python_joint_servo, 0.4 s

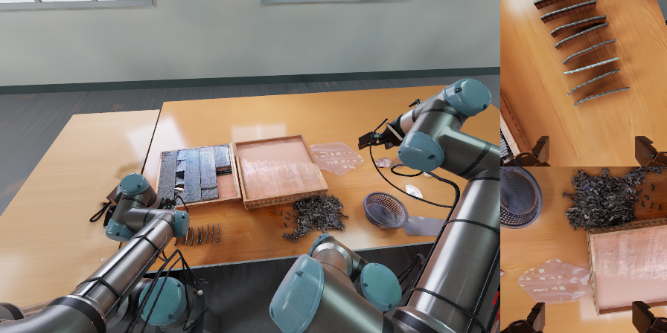R joints 46 -126 111 -94 -70 -41, 375 -365 412, 46 4 -89, 0 100 4, 87. L joints 82 -109 146 -130 -89 -78, 302 407 79, 4 1 -100, -94 33 -4, 88. Camera -118 69 925, 64 -3 -76, -6 -100 -1
right.servo_j([0.796, -2.196, 1.943, -1.641, -1.217, -0.712])
right.gripper.move(0.087)
left.servo_j([1.434, -1.906, 2.549, -2.261, -1.559, -1.369])
left.gripper.move(0.088)

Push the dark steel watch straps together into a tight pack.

left.servo_j([1.450, -1.876, 2.611, -2.306, -1.570, -1.480])
